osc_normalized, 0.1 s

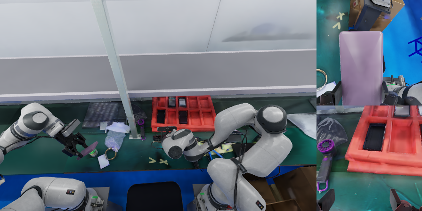R 380 -98 121, 66 14 -74, 8 -99 -11, 89. L 208 351 286, -38 -58 -72, -90 6 42, 65. Camera -126 -64 1104, 62 -1 -78, -3 -100 -1

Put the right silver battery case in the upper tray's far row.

[-0.111, 0.114, 0.077, 0.050, -0.037, 0.022, -0.99, -0.006, -0.088, 0.018, -0.176, 0.109, -0.028, 0.44]
